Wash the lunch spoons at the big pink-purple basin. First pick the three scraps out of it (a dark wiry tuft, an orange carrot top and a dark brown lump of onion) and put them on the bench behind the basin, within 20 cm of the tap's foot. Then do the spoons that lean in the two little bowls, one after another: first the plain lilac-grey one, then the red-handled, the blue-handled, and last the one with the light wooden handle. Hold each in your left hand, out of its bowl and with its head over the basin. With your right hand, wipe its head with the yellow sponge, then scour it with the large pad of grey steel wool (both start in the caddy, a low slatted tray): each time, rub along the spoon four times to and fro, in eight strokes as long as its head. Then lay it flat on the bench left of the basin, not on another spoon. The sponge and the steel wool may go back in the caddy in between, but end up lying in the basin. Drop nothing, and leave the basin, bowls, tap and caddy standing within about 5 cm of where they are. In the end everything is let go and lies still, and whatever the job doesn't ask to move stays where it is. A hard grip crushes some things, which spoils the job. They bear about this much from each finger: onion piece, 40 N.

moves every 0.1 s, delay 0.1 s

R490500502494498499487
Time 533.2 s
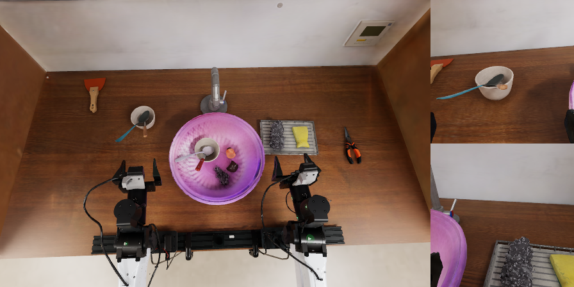C569 R564684310489510599599497511095 L443684306491510599599506508094

R481501504488497497487
R473497506483496495478
R473486507484498494484
R474485509484500494486
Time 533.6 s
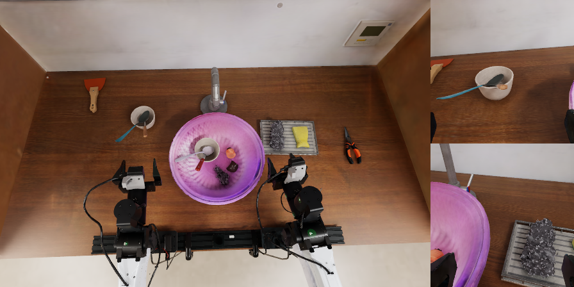C569 R553689310480533592597495523067 L443684306491510599599506508094

R476487510483501494493
R476491511483501495500
R475493512483500496500
R473498512483499496500
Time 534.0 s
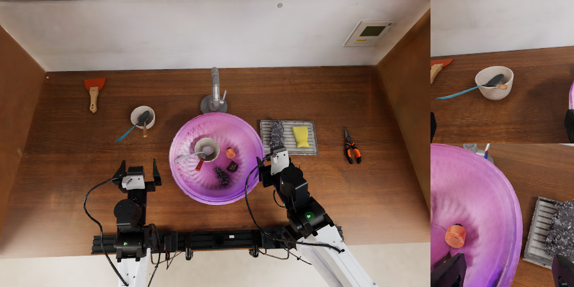C569 R544692310480558579595493530061 L443684306491510599599506508094

R472501511483498497500
R471505511483497497500
R470508510483496498500
R476500509490497501500
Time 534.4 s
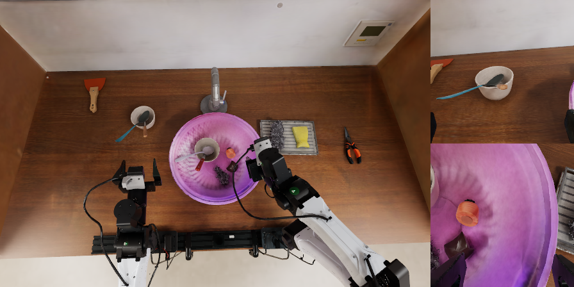C569 R536699312484579559593492535061 L443684306491510599599506508094

R476499507491496502500
R477499506490496501500
R475501507490496501500
R479499506493497502500
